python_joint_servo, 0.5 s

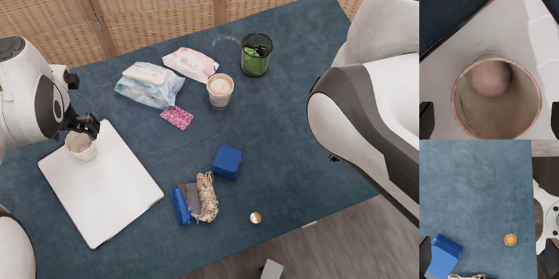R joints -1 -40 1 -153 1 111 46, 328 -250 305, -2 0 -100, -100 2 2, 85. L joints 6 18 -6 -124 3 142 -32, 565 255 111, 0 0 -100, -25 -97 0, 85. Camera 112 33 871, 42 -12 -90, -27 -96 0
right.servo_j([-0.018, -0.695, 0.017, -2.664, 0.013, 1.943, 0.796])
right.gripper.move(0.085)
left.servo_j([0.108, 0.307, -0.103, -2.166, 0.049, 2.473, -0.558])
left.gripper.move(0.085)

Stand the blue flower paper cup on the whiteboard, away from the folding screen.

left.servo_j([0.103, 0.348, -0.102, -2.166, 0.056, 2.511, -0.570])
